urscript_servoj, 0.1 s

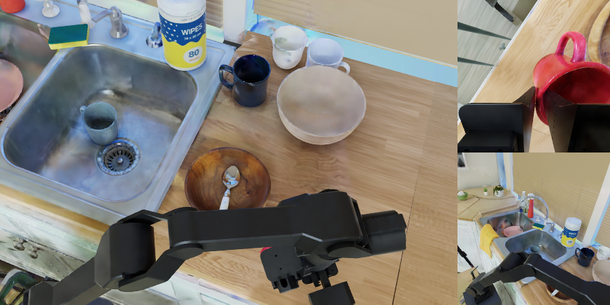R joints -61 130 119 -77 -8 171, 240 -380 120, 14 4 -99, 78 62 14, 7. Camera -33 -339 898, 47 18 -86, 36 -93 0
servoj([-1.0645, 2.2664, 2.0728, -1.3483, -0.1469, 2.9837])
rq_move(234)

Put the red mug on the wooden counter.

servoj([-1.1318, 2.3934, 2.1761, -1.2879, -0.1351, 3.0079])
rq_move(255)
